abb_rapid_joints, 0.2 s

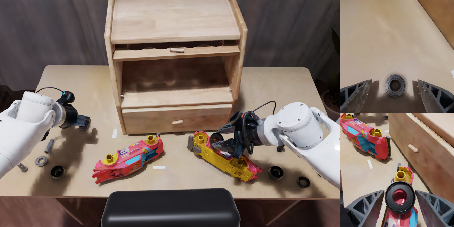R joints -71 -20 57 -110 38 31 42, 404 -166 143, 28 64 -71, 91 -40 0, 45. L joints 50 -36 -39 -78 -58 48 -8, 545 310 57, 49 -18 -85, -35 -94 0, 63. Camera -4 2 853, 58 -2 -81, -2 -100 1
T_ROB_R: MoveAbsJ [-70.8,-20.5,56.8,-110.0,38.3,30.9,42.5], vmax, fine, tool0;
T_ROB_R: g_MoveTo 45.1;
T_ROB_L: MoveAbsJ [50.2,-36.0,-39.2,-77.8,-57.8,48.5,-7.9], vmax, fine, tool0;
T_ROB_L: g_MoveTo 62.6;

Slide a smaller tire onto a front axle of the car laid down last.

T_ROB_R: g_MoveTo 0.0;
T_ROB_L: MoveAbsJ [49.8,-36.0,-39.1,-77.6,-57.6,48.7,-8.1], vmax, fine, tool0;
T_ROB_L: g_MoveTo 63.2;
